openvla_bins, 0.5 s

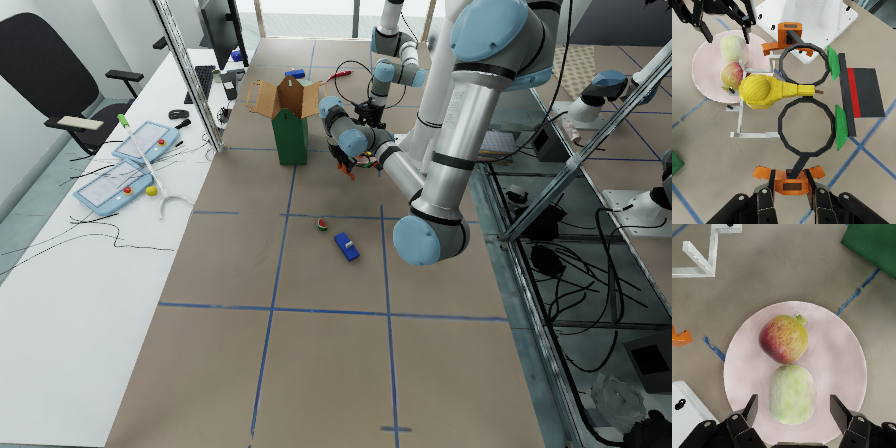R 155 -416 1404, -14 65 75, -66 -62 43, 88. L 39 -227 1163, 19 41 89, 66 62 -42, 39. Camera 996, 1 -56 -83

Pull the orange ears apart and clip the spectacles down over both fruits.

127 134 135 128 128 128 137 128 128 128 128 128 128 0
